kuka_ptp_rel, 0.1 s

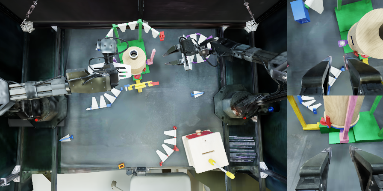R joints -57 9 42 -90 -53 45, 215 -118 107, -13 87 -47, 99 16 2, 31. L joints 10 5 10 30 76 -88, 160 117 179, 47 4 -88, 1 -100 -4, 21. Camera -20 6 857, 9 -2 -100, -1 -100 2

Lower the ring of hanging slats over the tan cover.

R: PTP_REL {A1 -0.56, A2 -1.45, A3 0.75, A4 -0.80, A5 0.09, A6 1.09}
R: GRIP(30.6)
L: PTP_REL {A1 0.14, A2 -0.65, A3 0.17, A4 -0.70, A5 0.05, A6 1.56}
L: GRIP(21.8)
